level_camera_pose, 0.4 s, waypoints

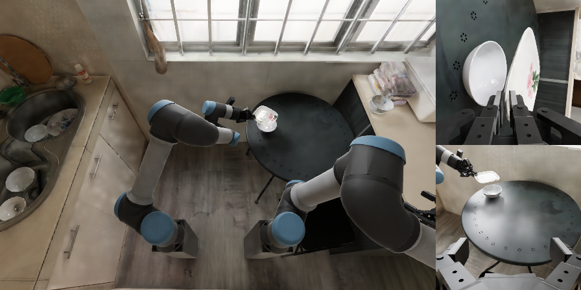R 687 743 209, -38 47 80, 90 0 43, 85. L 195 994 763, 88 46 13, 45 -89 7, 7. Camera 1828, 0 87 50, 100 0 0
R672686302462547580590500543085 L549749441588546513545411507007

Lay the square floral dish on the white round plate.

L501733439581549531546413517000
